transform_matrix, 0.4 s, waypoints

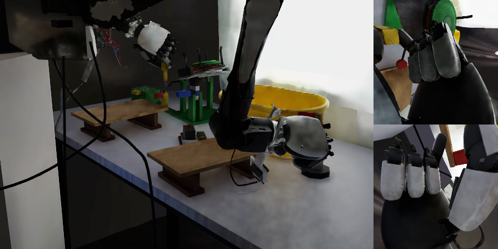R 385 -298 75, 71 64 -29, -68 74 -4, 32, tips 33 103 75, 35 46 80, 22 77 10, 38 76 -3, 52 74 -17. L 512 370 159, 21 3 -98, 21 -98 1, 17, tips 33 -90 72, 34 -46 74, 21 -71 12, 36 -70 -1, 51 -70 -13. Camera -400 -886 438, 60 74 -30, 78 -63 0
right matrix: -0.191 -0.676 0.712 0.385 -0.224 0.736 0.639 -0.298 -0.956 -0.037 -0.292 0.075; gripper: 0.032; thumb: 0.033 0.103 0.075; index: 0.035 0.046 0.080; middle: 0.022 0.077 0.010; ring: 0.038 0.076 -0.003; little: 0.052 0.074 -0.017
left matrix: 0.956 0.210 0.207 0.512 0.207 -0.978 0.034 0.370 0.210 0.011 -0.978 0.159; gripper: 0.017; thumb: 0.033 -0.090 0.072; index: 0.034 -0.046 0.074; middle: 0.021 -0.071 0.012; ring: 0.036 -0.070 -0.001; little: 0.051 -0.070 -0.013

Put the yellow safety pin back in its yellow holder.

right matrix: -0.192 -0.676 0.712 0.385 -0.223 0.736 0.639 -0.298 -0.956 -0.037 -0.292 0.075; gripper: 0.038; index: 0.035 0.047 0.079
left matrix: 0.972 0.130 0.195 0.505 0.129 -0.992 0.018 0.365 0.196 0.007 -0.981 0.152; gripper: 0.000
